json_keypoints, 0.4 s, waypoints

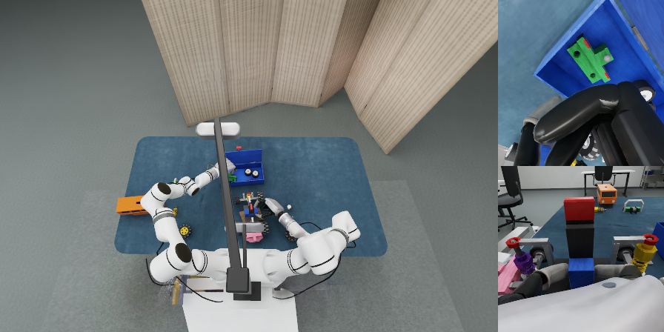R 288 -42 84, -13 94 -30, 99 13 -4, 29, tips -2 93 126, -16 119 151, -14 79 81, -30 80 71, -46 83 61. L 490 101 89, -17 -20 -96, 77 -64 0, 48, tips 2 84 131, 20 129 150, 18 80 81, 34 81 71, 54 79 71. Camera -100 -13 1288, 48 0 -88, -2 -100 -1
{"right": {"points": [304.0, -155.7, 119.9, 263.5, -45.6, 84.5, 312.3, -39.2, 82.7], "thumb": [-1.6, 93.0, 126.0], "index": [-16.1, 118.9, 151.3], "middle": [-13.9, 79.3, 80.9], "ring": [-30.3, 79.7, 70.7], "little": [-45.8, 83.0, 61.1]}, "left": {"points": [509.8, 125.6, 204.4, 516.2, 79.3, 88.7, 463.6, 123.1, 88.5], "thumb": [1.6, 84.3, 131.3], "index": [19.7, 128.7, 149.6], "middle": [17.9, 79.8, 81.4], "ring": [33.5, 80.8, 70.7], "little": [54.4, 79.4, 71.0]}}

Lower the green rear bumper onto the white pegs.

{"right": {"points": [332.4, -148.1, 119.5, 282.9, -45.4, 80.8, 301.6, -38.3, 80.7], "index": [-16.1, 118.6, 151.2], "little": [-45.9, 82.9, 61.1]}, "left": {"points": [510.8, 126.6, 204.3, 518.6, 77.7, 89.0, 461.9, 125.0, 88.7], "thumb": [1.4, 85.1, 130.6], "index": [19.7, 128.4, 149.5], "ring": [33.5, 80.9, 70.6], "little": [54.3, 79.4, 70.9]}}
